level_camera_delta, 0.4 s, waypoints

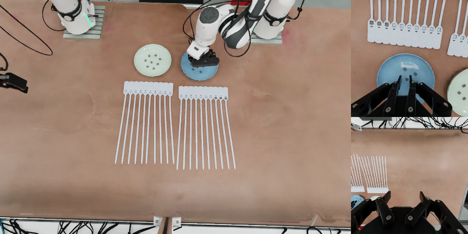R -497 614 289, 0 100 9, -100 -1 5, 89. L 141 978 609, 2 100 1, -100 2 -8, 28. Camera 1022, 1 95 31, 100 -1 0

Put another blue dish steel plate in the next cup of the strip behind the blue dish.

L495524521499497502499
